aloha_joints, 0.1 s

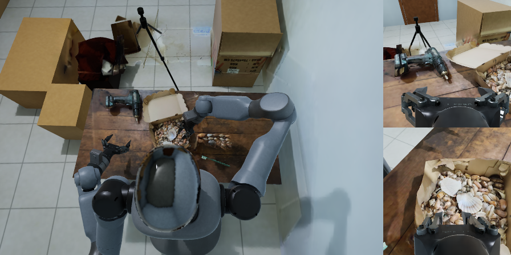R joints -144 -64 82 94 47 -5 -41, 352 31 70, -27 43 -86, 85 52 0, 39. L joints 108 -80 -73 -135 -13 34 43, 307 340 156, 79 -19 -58, -25 -97 -3, 103. Camera -8 -49 1211, 34 1 -94, 4 -100 0
[1.884, -1.394, -1.279, -2.360, -0.223, 0.588, 0.757, 1.00, -2.520, -1.111, 1.434, 1.644, 0.819, -0.080, -0.719, 0.38]

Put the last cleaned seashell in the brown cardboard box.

[1.884, -1.394, -1.279, -2.360, -0.223, 0.588, 0.757, 1.00, -2.401, -0.954, 1.414, 1.786, 0.852, -0.188, -0.715, 0.38]
